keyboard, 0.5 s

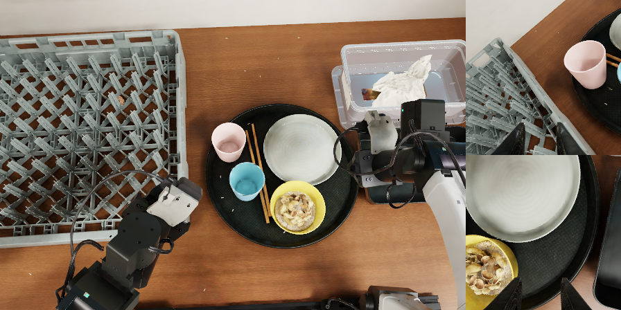R 248 736 262, -26 92 30, 96 21 19, 27. L -113 676 211, 22 41 89, 79 45 -41, 23. Camera 885, 0 93 37, 100 0 0

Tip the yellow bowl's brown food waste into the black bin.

R> a25 f26 s28 k1 q6 L> x1
